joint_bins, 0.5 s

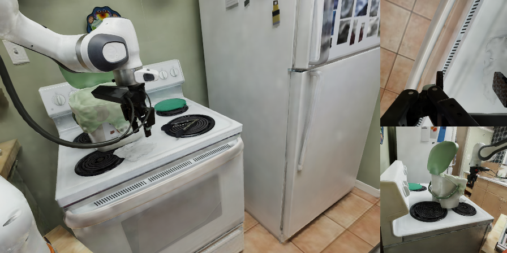R joints 1 -22 5 -142 3 120 7, 416 48 129, -3 2 -100, 6 100 2, 60. Camera 8 -480 434, 71 56 -43, 56 -82 -13

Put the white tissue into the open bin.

129 162 138 136 122 158 147 133
